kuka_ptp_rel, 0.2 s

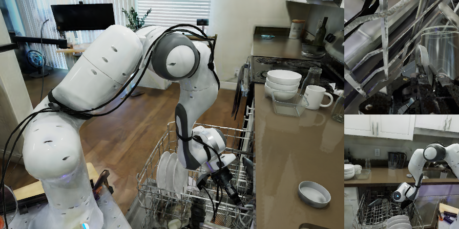R joints -11 44 2 -119 -91 131 109, 513 -223 -208, 9 -76 -64, 59 56 -58, 10. Camera -30 -507 493, 52 71 -48, 81 -59 1

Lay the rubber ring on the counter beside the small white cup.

PTP_REL {A1 1.36, A2 -3.42, A3 1.58, A4 -2.78, A5 2.42, A6 -1.79, A7 -0.93}
GRIP(0.2)
